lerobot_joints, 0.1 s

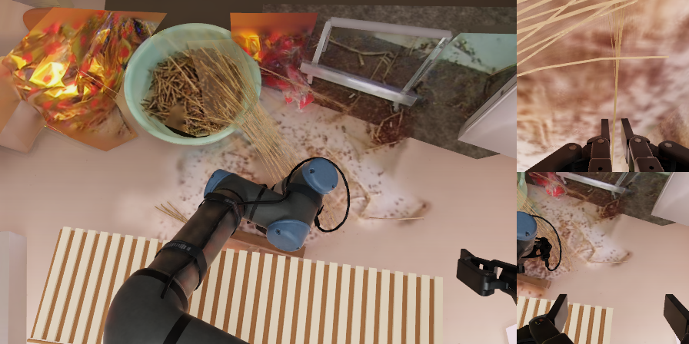R joints -73 -53 -111 -77 82 14, 369 -341 485, 49 1 -87, 1 -100 0, 88. L joints -113 -130 -93 -64 113 50, 523 21 15, -10 47 -88, -98 -22 -1, 13. Camera 275 0 1135, 32 1 -95, 2 -100 0
{"right_j1.pos": -72.8, "right_j2.pos": -53.5, "right_j3.pos": -111.0, "right_j4.pos": -77.3, "right_j5.pos": 82.4, "right_j6.pos": 14.2, "right_grip.pos": 100, "left_j1.pos": -113.4, "left_j2.pos": -130.4, "left_j3.pos": -92.9, "left_j4.pos": -63.9, "left_j5.pos": 113.0, "left_j6.pos": 49.7, "left_grip.pos": 15}

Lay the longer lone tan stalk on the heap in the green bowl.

{"right_j1.pos": -72.8, "right_j2.pos": -53.5, "right_j3.pos": -111.0, "right_j4.pos": -77.3, "right_j5.pos": 82.4, "right_j6.pos": 14.2, "right_grip.pos": 100, "left_j1.pos": -113.4, "left_j2.pos": -130.2, "left_j3.pos": -92.8, "left_j4.pos": -64.2, "left_j5.pos": 113.0, "left_j6.pos": 49.7, "left_grip.pos": 15}
